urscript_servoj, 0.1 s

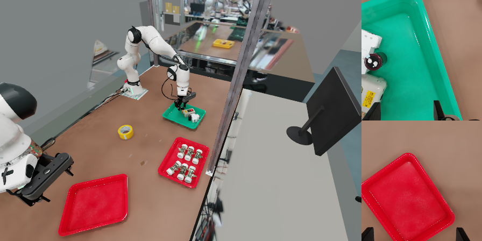R joints -1 -4 0 -101 0 99 -5, 548 -531 426, 3 1 -100, 7 -100 -1, 89. L joints -2 26 -15 -104 7 128 3, 619 337 148, 0 -2 -100, -39 -92 2, 62. Camera 1007 -563 968, -29 65 -70, 91 42 2
servoj([-0.0211, -0.0634, 0.0010, -1.7649, 0.0009, 1.7236, -0.0863]) # right
rq_move(0) # right
servoj([-0.0406, 0.4511, -0.2637, -1.8130, 0.1205, 2.2408, 0.0437]) # left
rq_move(77) # left

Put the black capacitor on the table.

servoj([-0.0346, 0.5756, -0.2402, -1.6453, 0.1684, 2.1838, 0.1176]) # left
rq_move(76) # left
